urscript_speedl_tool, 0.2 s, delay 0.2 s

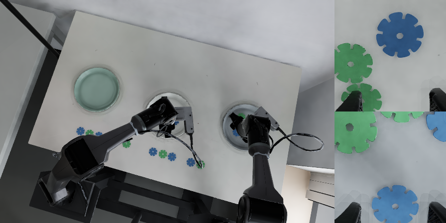R 261 952 81, -1 100 1, 68 1 -74, 43. L -15 937 124, 0 100 2, 9 2 -100, 43. Camera 986, -1 99 16, 100 1 0

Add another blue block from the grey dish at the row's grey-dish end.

speedl(in_tool([-0.003, -0.001, 0.018, -0.02, -0.05, 0.00]), a=5) # right
rq_move(138) # right
speedl(in_tool([0.026, -0.020, 0.000, -0.02, 0.03, 0.62]), a=5) # left
rq_move(138) # left
